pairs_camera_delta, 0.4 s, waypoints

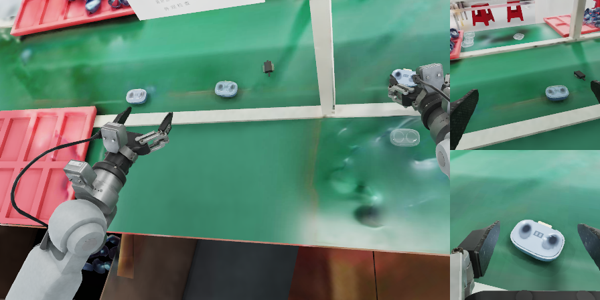R 420 -174 865, 6 -59 80, 96 -19 -21, 77. L -161 -89 835, 34 -75 56, 92 15 -36, 100. Camera 846, -27 -41 -87

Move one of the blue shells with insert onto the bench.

R: position x=+8 y=+1 z=+34 rotation rx=+0.0 ry=+0.0 rz=-0.1 grip=-1
